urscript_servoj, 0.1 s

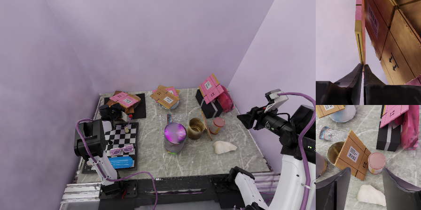R joints -31 46 73 -55 -44 -21, 220 -313 347, 90 26 -34, 28 -96 0, 48. L joints 12 111 53 34 29 108, 520 355 106, 88 -32 -34, -28 22 -93, 4. Camera -82 72 826, 63 -1 -78, -5 -100 -3
servoj([-0.5469, 0.8005, 1.2674, -0.9642, -0.7686, -0.3589]) # right
rq_move(117) # right
servoj([0.2066, 1.9436, 0.9277, 0.5989, 0.5077, 1.8930]) # left
rq_move(243) # left

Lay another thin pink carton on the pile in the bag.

servoj([0.2043, 1.9405, 0.9264, 0.5925, 0.5112, 1.8884]) # left
rq_move(255) # left
